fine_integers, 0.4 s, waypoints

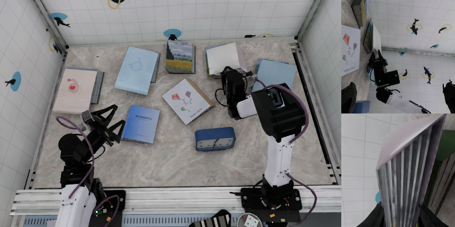R 505 -205 78, 96 -3 -29, -29 -19 -94, 31. L 236 208 205, 80 -60 0, 7 9 99, 91. Camera -172 -7 943, 49 5 -87, 0 -100 -5
50455,-20508,7758,-15818,13250,-11966,3134,23578,20815,20504,13979,7985,6335,9080

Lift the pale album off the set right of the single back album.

50958,-20912,10240,-15290,13029,-12442,0,23588,20816,20480,13990,7985,6345,9160
